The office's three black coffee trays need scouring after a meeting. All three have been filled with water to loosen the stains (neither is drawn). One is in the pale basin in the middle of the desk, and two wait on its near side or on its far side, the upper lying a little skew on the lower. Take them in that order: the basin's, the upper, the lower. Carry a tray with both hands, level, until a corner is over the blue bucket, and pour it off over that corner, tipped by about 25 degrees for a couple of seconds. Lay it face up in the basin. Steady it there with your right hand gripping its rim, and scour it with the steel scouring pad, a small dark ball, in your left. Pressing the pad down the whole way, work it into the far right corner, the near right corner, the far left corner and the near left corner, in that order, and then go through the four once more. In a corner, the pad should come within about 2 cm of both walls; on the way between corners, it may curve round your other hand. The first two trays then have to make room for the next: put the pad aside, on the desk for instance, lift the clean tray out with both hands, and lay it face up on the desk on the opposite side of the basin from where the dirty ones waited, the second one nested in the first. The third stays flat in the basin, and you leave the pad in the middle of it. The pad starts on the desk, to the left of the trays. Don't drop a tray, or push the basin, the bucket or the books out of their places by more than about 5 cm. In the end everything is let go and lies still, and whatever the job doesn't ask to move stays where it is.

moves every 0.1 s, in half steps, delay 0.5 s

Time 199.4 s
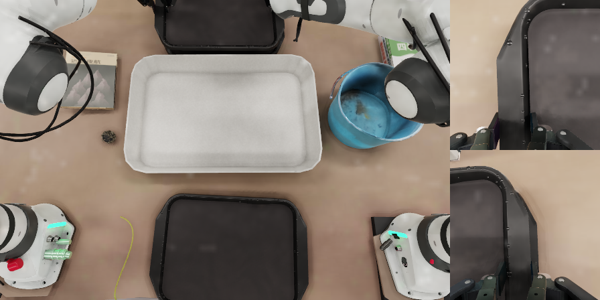C574 R547705433489596527599511502035e597602311 L449700428497598517600502504038e417595310

R516488517 L514526525506504492490
R516484517 L514522525506504492490
R517484515 L515522523506504492490
R513488511 L513522520504504493490
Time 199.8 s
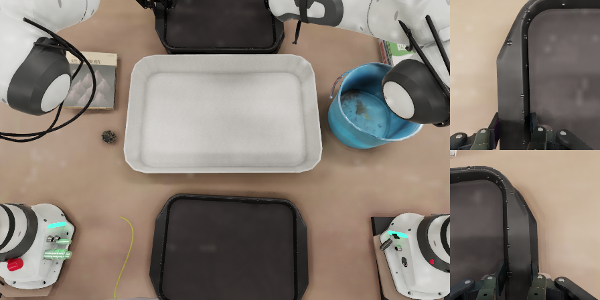C574 R547708433489596527599511502035e597603311 L449703428497599517600502504038e417596311

R509492504 L507518512502504496490
R503494499 L503510508
R499494497 L499504502
R499494497
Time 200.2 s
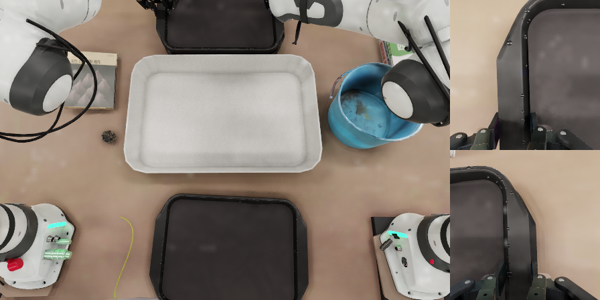C574 R548708434489596527599510502035e597604312 L450704429498598518600501504038e417597311

R497494496 L497498496
R497494496 L497498496
R497494496 L497498496
R497496496 L497498496
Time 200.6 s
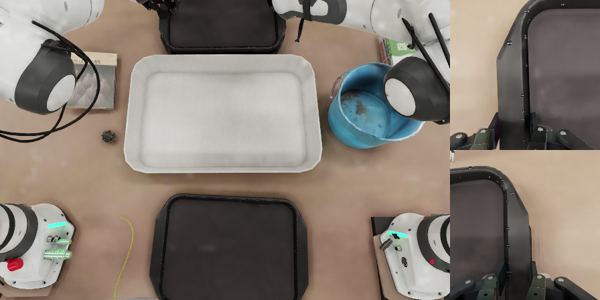C574 R549707435489595528599510503034e599604312 L452707432501598520600498503038e417600312

R498496495 L497500496
R498498495 L497500496
R498498495 L497500496
R498498495 L498500495
R500498496 L498500495
R500498496 L498500495
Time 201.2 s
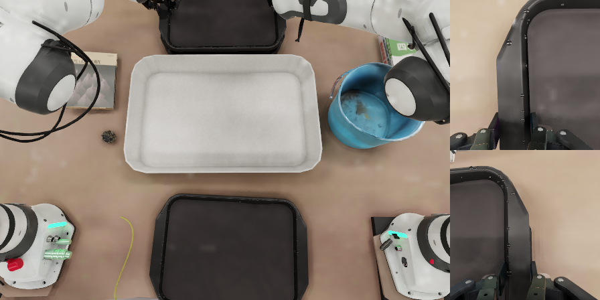C574 R549707435489595528599510503034e599604312 L452707432501598520600498503038e417600313

R500498496 L498500495
R500500496 L498500495
L498500495
L498500495
L497500496
L497500496
R498506499 L497506496
R499510497 L499512497
R499514497 L499516497498500499490
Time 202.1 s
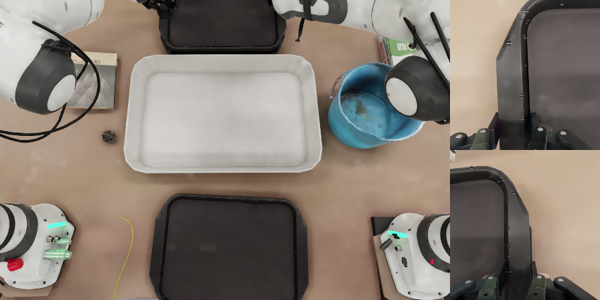C574 R549707435489595528599510503033e599604312 L452706432501598520600499502038e417600313

R501518498 L499518497
R501520498 L501522498
R502518501 L501520498
R501516498 L503518495
R503514495 L502516492
